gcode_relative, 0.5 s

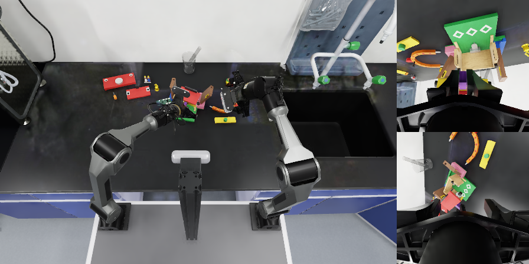R 375 -157 307, 47 33 -82, -80 -24 -55, 76. L 441 32 146, 65 -25 -72, 40 91 5, 11. Camera -199 -12 1038, 50 -2 -87, -1 -100 2

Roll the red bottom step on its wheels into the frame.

T1 G91 G1 X0.0 Y0.0 Z0.0 A0.0 B0.0 C0.0 S76.4
T2 G91 G1 X-5.1 Y12.9 Z-47.3 A0.9 B10.5 C10.5 S0.0
